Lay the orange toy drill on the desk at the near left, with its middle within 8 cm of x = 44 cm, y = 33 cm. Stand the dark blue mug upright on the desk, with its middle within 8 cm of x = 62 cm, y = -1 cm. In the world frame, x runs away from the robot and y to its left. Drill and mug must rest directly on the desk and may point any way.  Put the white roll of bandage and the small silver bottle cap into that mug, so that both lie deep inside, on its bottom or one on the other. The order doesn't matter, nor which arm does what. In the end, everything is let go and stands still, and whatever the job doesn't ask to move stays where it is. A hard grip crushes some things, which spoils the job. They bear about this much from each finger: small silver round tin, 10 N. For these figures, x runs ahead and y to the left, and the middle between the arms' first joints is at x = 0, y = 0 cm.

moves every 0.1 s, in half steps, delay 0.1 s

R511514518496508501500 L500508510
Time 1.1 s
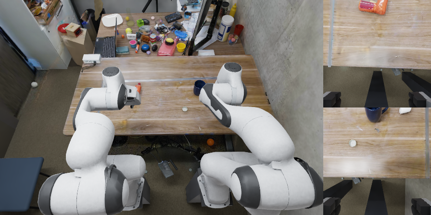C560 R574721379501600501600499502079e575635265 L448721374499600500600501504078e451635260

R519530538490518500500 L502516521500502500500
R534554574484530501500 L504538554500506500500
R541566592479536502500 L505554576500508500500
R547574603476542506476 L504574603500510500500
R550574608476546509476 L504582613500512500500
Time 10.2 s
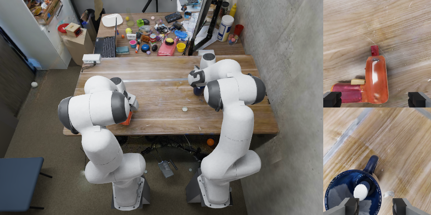C560 R574768446506600505564500423037e570649348 L439769400500600500596500474077e446634321

R496502497492496509500
R496502499
hold
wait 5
R500508500
R500518500
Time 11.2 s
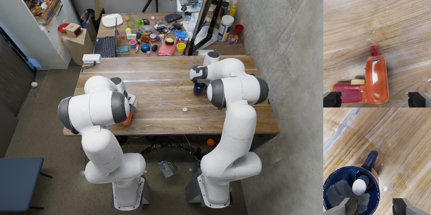C560 R574768446500600500566500425037e573650349 L439769400500600500596500474077e446634321

R500534502
R500542502
R500544502
R500542502
R500532502
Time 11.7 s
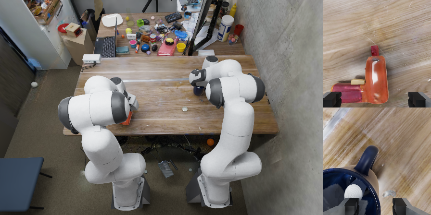C560 R574778446500600499566499425037e573654353 L439769400500600500596500474077e446634321

R498524502
R498508502502500500463
R500502500502500500463
R500500500500500500478
R501500496500500500494
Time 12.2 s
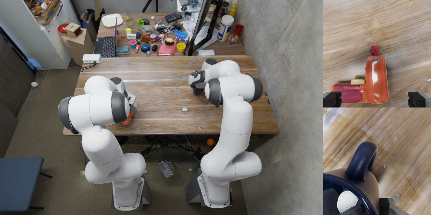C560 R574781446500600500566500425007e572656356 L439769400500600500596500474077e446634321

R501500496500500500494
R501500496500500500494
hold
hold
hold
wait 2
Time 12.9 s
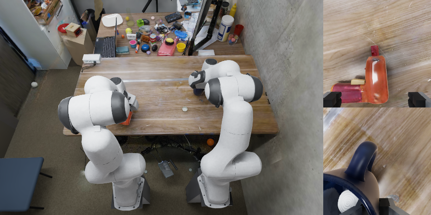C560 R574781446500600500566500425007e572656355 L439769400500600500596500474077e446634321

R498488500
R498476500
R478458500500494500494
R459448502500490500494
R416456500500484500494
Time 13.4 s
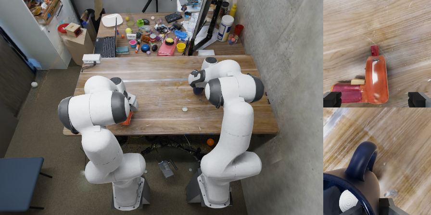C560 R572777445500600500568500427006e571654353 L439769400500600500596500474077e446634321

R393470497500478500494
R370486497500472500494
R366490498500472498494
R367492502500472498494
R367498502500472500494
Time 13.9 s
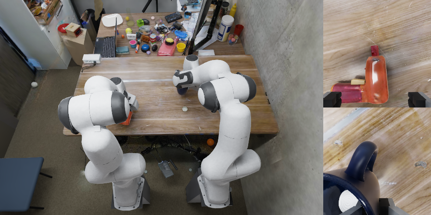C560 R540772443500600499584500445006e563652350 L439769400500600500596500474077e446634321

R395512504500478500494
R419524506502484500494
R460534508502490500494
R478536508
R496524507
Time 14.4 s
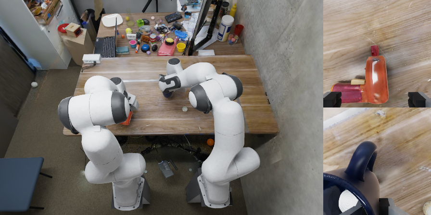C560 R518778442500600499591500460006e555658354 L439769400500600500596500474077e446634321

R496512509
R496500509
R496498507
R497498505
R497498505
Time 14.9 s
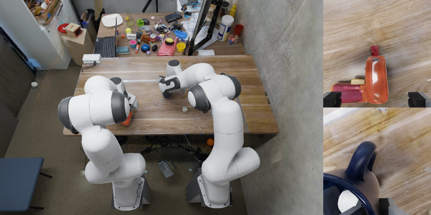C560 R518781443500600500592500460006e555660355 L439769400500600500596500474077e446634321

R497498505
R497498505
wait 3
R500498500500500500524
R502498500500500500524
R502480500500500500522
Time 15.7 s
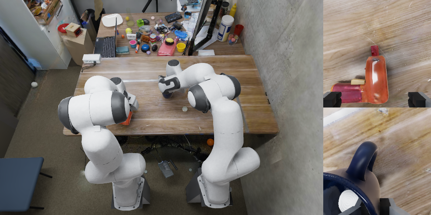C560 R518781444500600500591500460018e555660355 L439769400500600500596500474077e446634321

R500464498
R509442485
R517436475498498500500
R541458447498496500500
R555482429500494500500
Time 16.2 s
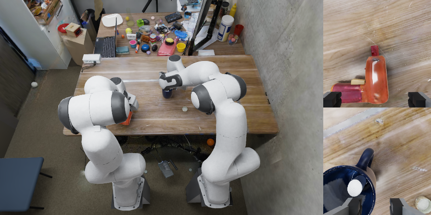C560 R520769441500600500592499461031e557653350 L439769400500600500596500474077e446634321

R569528408500492502523
R574552404502492502523
R565574417502494502513
R552580433502494500500
R533566458
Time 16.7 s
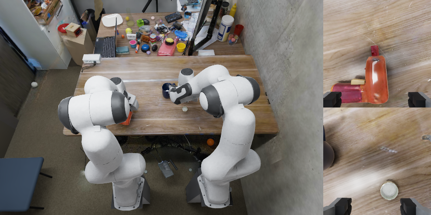C560 R537779420500600499594500466053e563646343 L439769400500600500596500474077e446634321

R521554476
R510524492
R505508495
hold
hold
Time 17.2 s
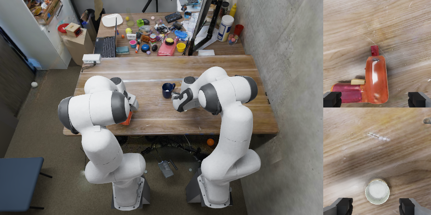C560 R541787415500600500595500467052e563648346 L439769400500600500596500474077e446634321

hold
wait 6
R500510500
R500520500
R500540500
R500552500
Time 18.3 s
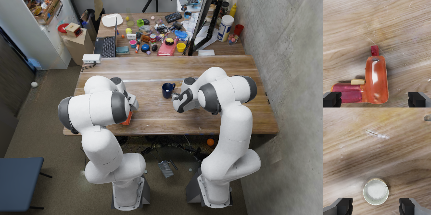C560 R541790415500600499595499467052e562649347 L439769400500600500596500474077e446634321

R500544502
R499530504
R499510504500498500491
R500504502500498500491
R500502502500500500493
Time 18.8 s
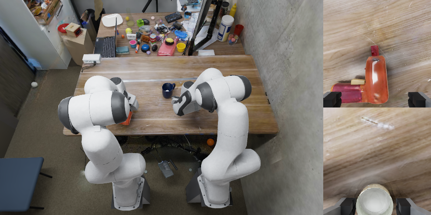C560 R541797414500600500595500468041e561654352 L439769400500600500596500474077e446634321

hold
hold
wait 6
R500492500
R500482500
R495450503
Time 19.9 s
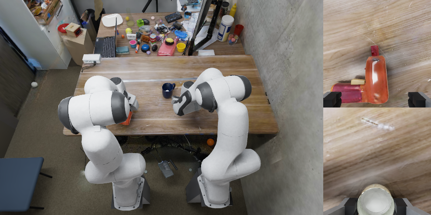C560 R541797415500600500595500468037e561653351 L439769400500600500596500474077e446634321

R491424506
R480394517
R473382523
R455392542
R444408556
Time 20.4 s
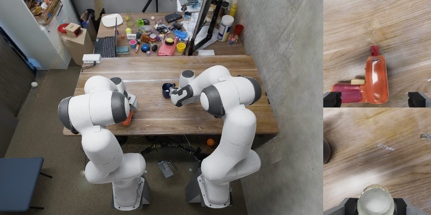C560 R536774420501600500595500468037e563645342 L439769400500600500596500474077e446634321

R424450577
R416472587
R416494585
R428496577
R453496552
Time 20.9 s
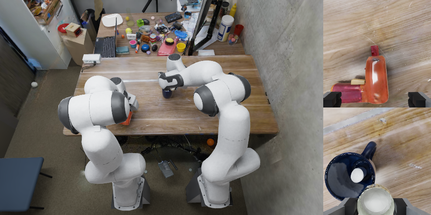C560 R517764440500600500595500468037e558650347 L439769400500600500596500474077e446634321

R469496533
R490496510
R496494501
R498496498
R498496498
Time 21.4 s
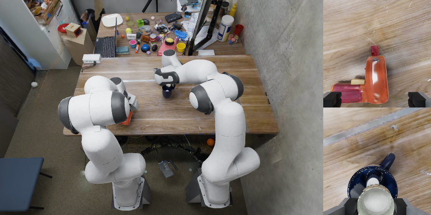C560 R512764446500600500595500468037e555655352 L439769400500600500596500474077e446634321

R498496498
R498496498
R498496498
R498496498
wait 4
R501510504
R502520509
R501534515
R500542518
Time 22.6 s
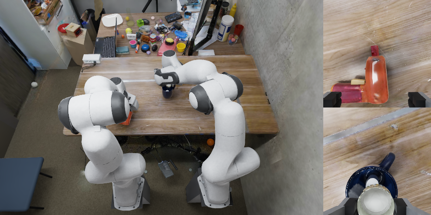C560 R512766447501600499595499468037e555656352 L439769400500600500596500474077e446634321

R499532514
R500518508
R499502504502500500513
R500500502502500500513
R500502500500500500509
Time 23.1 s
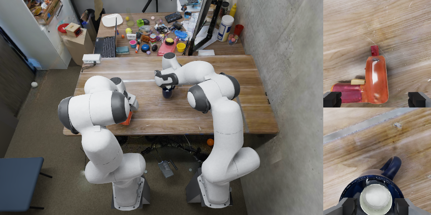C560 R512771448500600500595500468041e554660355 L439769400500600500596500474077e446634321

hold
hold
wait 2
R498480500
R496462497
R492440478
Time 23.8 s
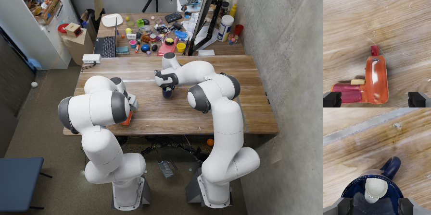C560 R512770448500600500595500468049e554659354 L439769400500600500596500474077e446634321

R487436461
R485450450
R487464453
R493488474
R498498491
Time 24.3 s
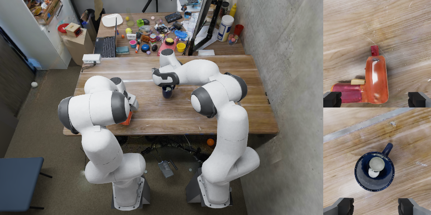C560 R509757440501600500595499468049e555650346 L439769400500600500596500474077e446634321

R501502504
R500502502
hold
hold
hold
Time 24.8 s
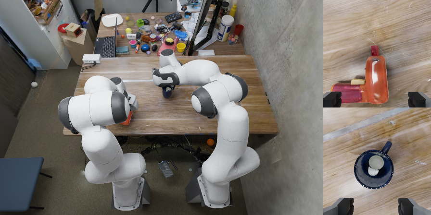C560 R509756439501600500595499468049e555649345 L439769400500600500596500474077e446634321

hold
hold
hold
hold
hold
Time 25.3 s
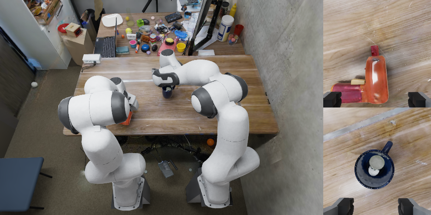C560 R509757439500600500595499468049e555649345 L439769400500600500596500474077e446634321

hold
hold
hold
hold
hold
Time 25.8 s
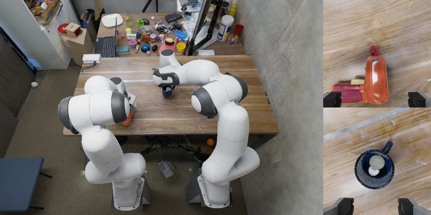C560 R509757439500600500595500468049e555649345 L439769400500600500596500474077e446634321

done
